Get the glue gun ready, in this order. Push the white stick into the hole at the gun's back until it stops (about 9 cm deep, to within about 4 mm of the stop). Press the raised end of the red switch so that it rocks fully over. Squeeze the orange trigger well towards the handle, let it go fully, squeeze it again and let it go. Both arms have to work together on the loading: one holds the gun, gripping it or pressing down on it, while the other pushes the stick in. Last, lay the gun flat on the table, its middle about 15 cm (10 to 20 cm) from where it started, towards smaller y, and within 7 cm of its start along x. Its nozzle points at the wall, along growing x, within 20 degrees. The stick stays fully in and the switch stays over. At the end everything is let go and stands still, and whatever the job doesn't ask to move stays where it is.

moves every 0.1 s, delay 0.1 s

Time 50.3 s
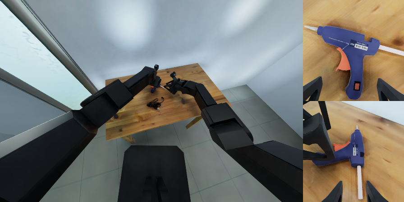C559 R523631362431552551560500580029e584592269 L501633365514594530592499460071e443576293

L499503499
L499503499
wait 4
L500509503
L501516505
L499520504
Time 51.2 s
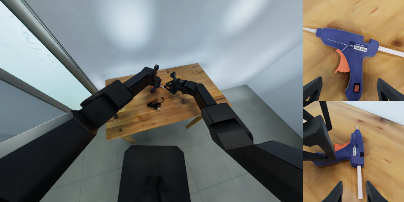C559 R523631362431552551560500580029e584592269 L500636366514594532591500459071e443576293

L501513502
L505509501
L505508503
L504510502
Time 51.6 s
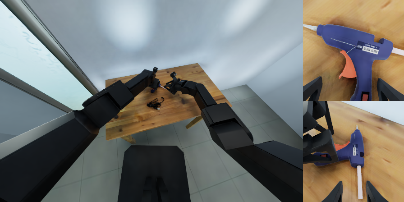C559 R523631362431552551560500580029e584592269 L499640367514594531592500460071e445576293

L504508503
L505507504
L504506504
L504505504
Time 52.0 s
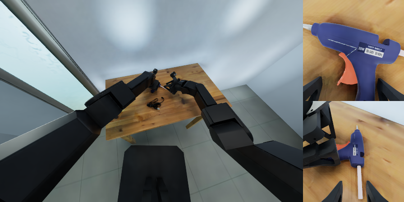C559 R523631362431552551560500580029e584592269 L499644367513594531592500460071e446576294

L504502503
L504500502
L505499502
L505499502
